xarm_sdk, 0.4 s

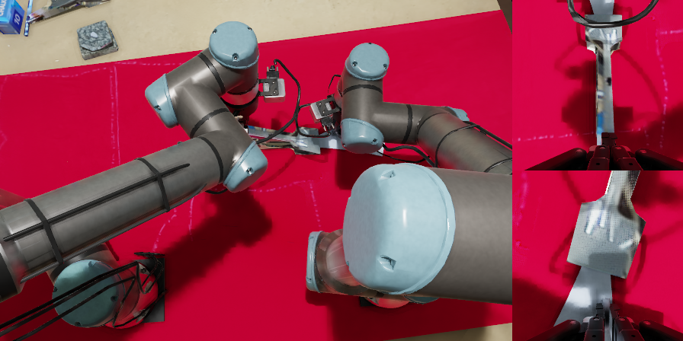R 369 -234 23, 0 0 -100, 97 25 0, 9. L 349 7 133, 0 1 -100, -100 2 0, 1. Camera -14 -5 945, 30 -1 -95, -7 -100 -1
right.set_servo_cartesian([369.2, -234.2, 22.8, -179.8, 0.0, 104.6])
right.set_gripper_position(84)
left.set_servo_cartesian([349.0, 7.1, 132.6, 179.8, 0.3, -91.1])
left.set_gripper_position(6)

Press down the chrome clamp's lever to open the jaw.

right.set_servo_cartesian([369.3, -234.5, 22.9, -179.8, -0.1, 104.5])
right.set_gripper_position(0)
left.set_servo_cartesian([349.0, 4.7, 145.4, 179.8, 0.3, -91.2])
left.set_gripper_position(2)
